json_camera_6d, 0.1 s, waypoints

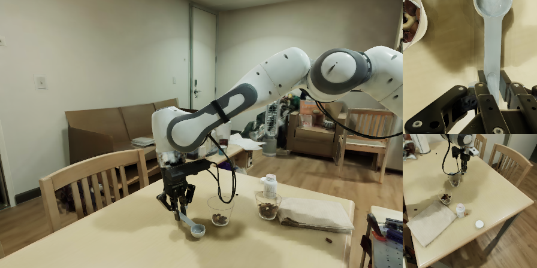R -67 263 783, 15 98 9, -79 18 -58, 21. Camera 471, 0 -97 -24
{"arm": {"position": [-0.067, 0.263, 0.783], "rotation": [0.591, -0.013, -0.807, -0.793, 0.176, -0.584], "gripper": 0.021}}

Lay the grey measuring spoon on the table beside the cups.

{"arm": {"position": [-0.071, 0.270, 0.781], "rotation": [0.604, -0.033, -0.796, -0.785, 0.151, -0.602], "gripper": 0.001}}
